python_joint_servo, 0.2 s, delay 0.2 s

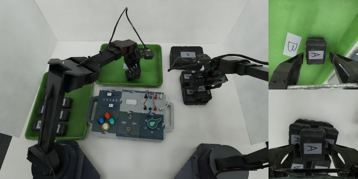R joints 1 8 36 -2 46 -6, 317 -292 100, -1 0 -100, -15 99 1, 66. L joints -30 45 -17 0 62 39, 447 33 45, -1 0 -100, -94 -35 1, 66. Camera -3 0 746, 44 3 -90, 1 -100 -2
right.servo_j([0.010, 0.137, 0.625, -0.039, 0.798, -0.109])
right.gripper.move(0.066)
left.servo_j([-0.531, 0.784, -0.299, 0.007, 1.079, 0.672])
left.gripper.move(0.066)

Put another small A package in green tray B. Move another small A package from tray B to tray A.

right.servo_j([0.009, 0.150, 0.629, -0.043, 0.780, -0.103])
right.gripper.move(0.067)
left.servo_j([-0.530, 0.812, -0.301, 0.018, 1.050, 0.672])
left.gripper.move(0.067)
